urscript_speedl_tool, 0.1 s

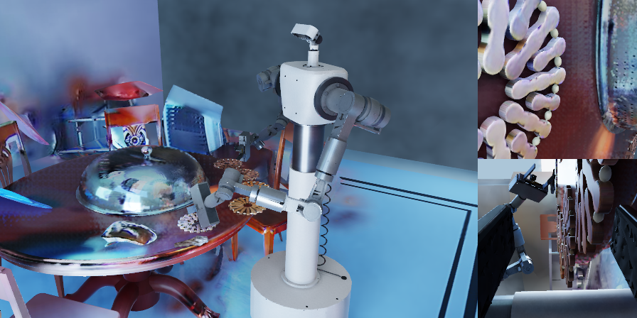R -3 854 2418, -29 5 -95, 1 100 5, 46. L -193 824 1616, -46 58 68, -30 -82 49, 93. Camera 882, 0 34 94, 100 0 0

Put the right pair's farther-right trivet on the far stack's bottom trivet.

speedl(in_tool([0.003, 0.038, 0.011, 0.12, 0.00, 0.00]), a=5) # right
rq_move(130) # right
speedl(in_tool([-0.037, -0.016, -0.017, 0.00, -0.02, 0.02]), a=5) # left
rq_move(0) # left
